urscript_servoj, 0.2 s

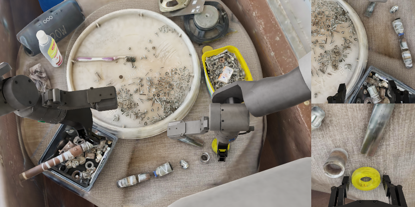R joints 81 27 -132 -103 94 53 -20, 260 -154 16, -4 -11 -99, 95 -31 -1, 57. L joints -98 52 126 -100 -45 15 -45, 369 141 157, -7 -47 -88, -99 14 0, 72. Camera 124 73 915, 32 -9 -94, -28 -96 0
servoj([1.4210, 0.4731, -2.3069, -1.7964, 1.6365, 0.9233, -0.3429]) # right
rq_move(54) # right
servoj([-1.7113, 0.9015, 2.1930, -1.7399, -0.7893, 0.2540, -0.7853]) # left
rq_move(3) # left

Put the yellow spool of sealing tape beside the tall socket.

servoj([1.4539, 0.4907, -2.2995, -1.8355, 1.6605, 0.9430, -0.3558]) # right
rq_move(45) # right
rq_move(0) # left
